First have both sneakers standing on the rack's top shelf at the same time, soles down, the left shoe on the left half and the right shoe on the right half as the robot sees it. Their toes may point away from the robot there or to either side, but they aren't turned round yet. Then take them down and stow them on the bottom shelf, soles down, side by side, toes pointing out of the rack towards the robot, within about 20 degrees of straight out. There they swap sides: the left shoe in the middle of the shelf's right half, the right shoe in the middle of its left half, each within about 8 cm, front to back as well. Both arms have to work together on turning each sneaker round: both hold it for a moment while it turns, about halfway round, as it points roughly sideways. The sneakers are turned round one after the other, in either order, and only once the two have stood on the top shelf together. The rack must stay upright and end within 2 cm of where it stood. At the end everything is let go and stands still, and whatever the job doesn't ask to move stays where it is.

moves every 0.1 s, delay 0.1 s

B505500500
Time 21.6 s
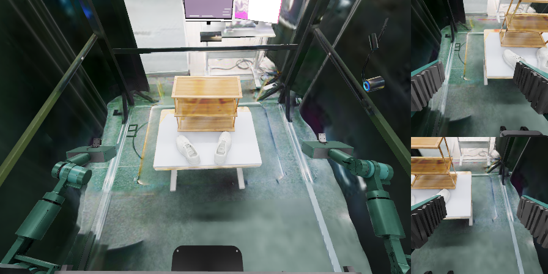C554 R621687377503564577600498498081e620642249 L388693375502568574600498500080e385642250 E500554

R504503499 L503498502 B510500500
R504503498 L503498502 B515499500
R503501499 L501498502 B518499500
R502501499 L501498502 B519499500
R502501499 L502499501 B519498500
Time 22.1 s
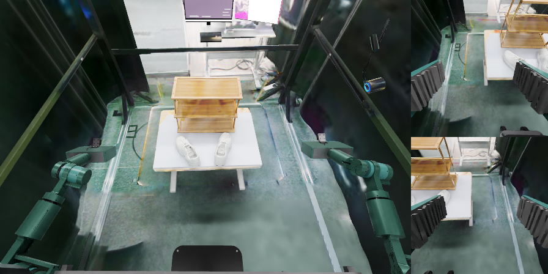C554 R619684379503564577600498497081e618639251 L385690379502568574600498500080e382638253 E500554

R502501499 L501499501 B519498500
B519498500
B519498500
B519498500
B519498499
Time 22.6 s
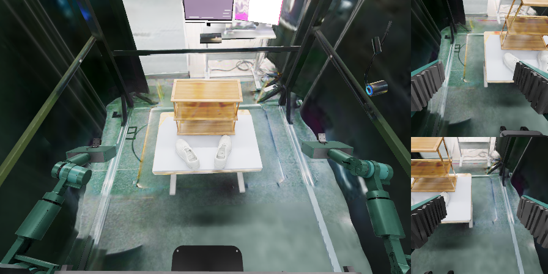C555 R619687378502564577600498498081e619642250 L386693375501568574600498501080e384642249 E500554

B519498499
B519498500
B519498500
B519498500
B519498500
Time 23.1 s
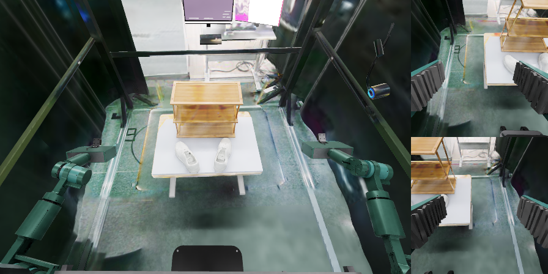C554 R616683379503564577600498498081e616638251 L383689377501568574600498500080e380638252 E500554

B519498500
B520498500
B520498500
B520498500
B519498499
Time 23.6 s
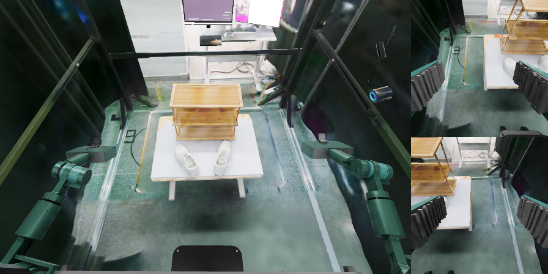C554 R614687380503564577600498497081e613642252 L381692379502568574600498500080e378641253 E500554

B519498499
B519498500
B519498500
B519498500
B519498500
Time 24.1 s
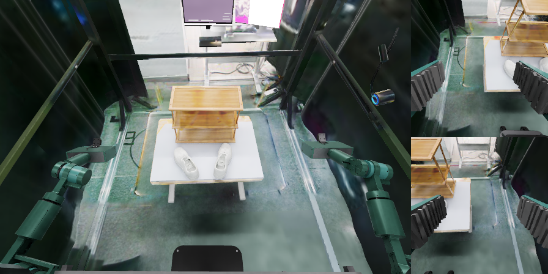C555 R622687379502564577600498499081e623642251 L389693375501568574600498501080e387642249 E500554

B519498500
B519497499
B519497499
B519498500
B519498500
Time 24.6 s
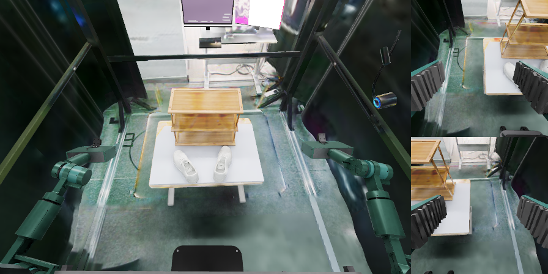C555 R617687382502564577600498498081e617642253 L384693379501568574600498501080e382642253 E500554

B519498500
B519498499
B519498499
B519498500
B520498500
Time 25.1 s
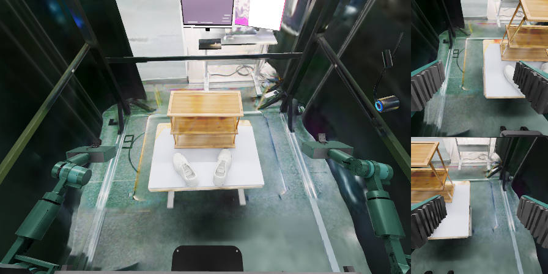C554 R619686379503564577600498498081e619641250 L385692376501568574600498500080e383641250 E500554

B520498500
B520498499
B519498499
B519498500
B519498500
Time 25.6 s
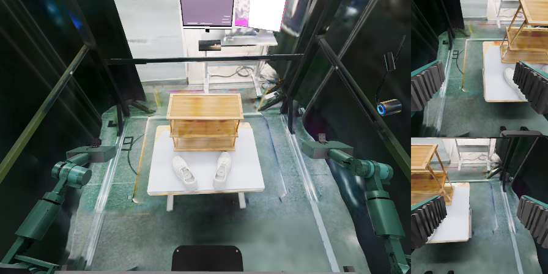C555 R619686379502564577600498499081e620641251 L386692375501568574600498501080e385640249 E500554

B519498500
B519498500
B519498499
B519498499
B519498500
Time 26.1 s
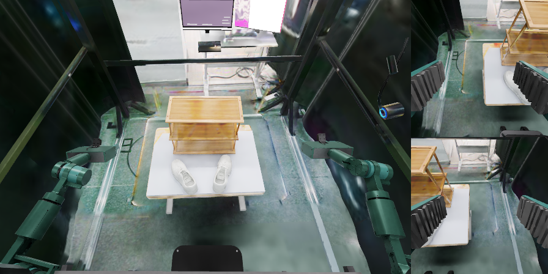C554 R616688376503564577600498498081e615643248 L382694374502568574600498500080e379642249 E500554

B519498500
B519498500
B519497499
B519497499
B519498500
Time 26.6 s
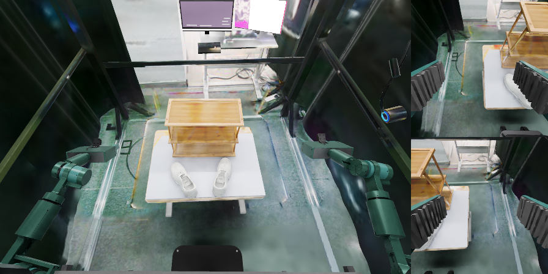C554 R616686383503564577600498498081e615641254 L382692381502568574600498500080e379640255 E500554

B519498500
B519498499
B519498500
B520498500
B520498499
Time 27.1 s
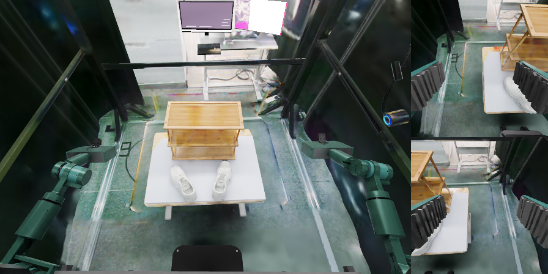C554 R616685380503564577600498498081e617640252 L383691377501568574600498500080e381640251 E500554

B520498499
B519498500
B519498500
B519498499
B519498500
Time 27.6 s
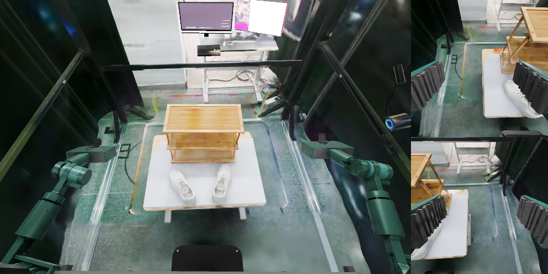C554 R618685378503564577600498498081e618640250 L385691376501568574600498500080e382640251 E500554

B519498500
B519498499
B519498499
B519498500
B519498500
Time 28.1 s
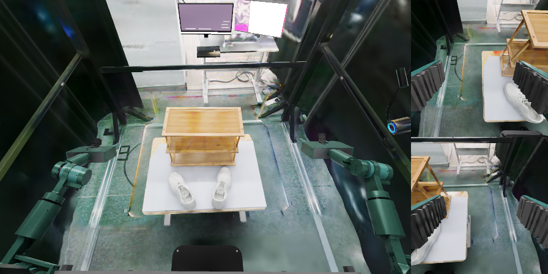C555 R616687377502564577600498499081e617642248 L383693371500568574600498501080e382642246 E500554

B519498500
B519498500
B519498499
B519497499
B519497500
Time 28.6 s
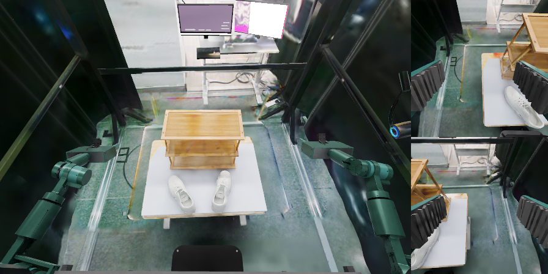C555 R620684380503564577600498498081e620639251 L387690377501568574600498500080e385639251 E500554

B520498500
B520498499
B520498499
B519498500
B519498500
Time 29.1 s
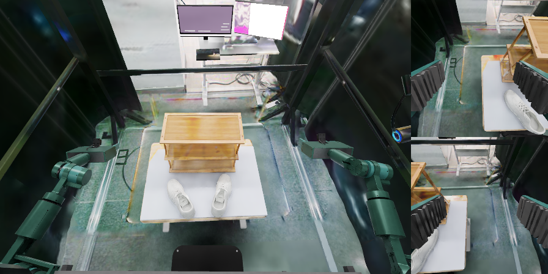C554 R620682372503564577600498497081e618637244 L387688372502568574600498499080e383637246 E500554

B519498500
B519498499
B519498499
B519498500
B519498500
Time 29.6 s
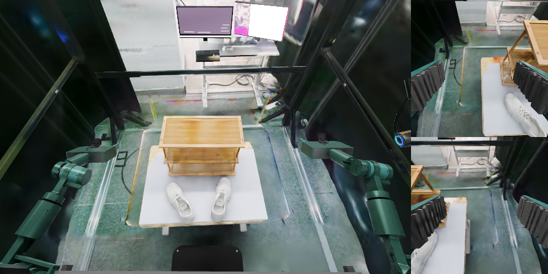C554 R622683385502564577600498498081e622638257 L388689382501568574600498501080e386638256 E500554

B519498499
B519498499
B519498500
B519498500
B519498499
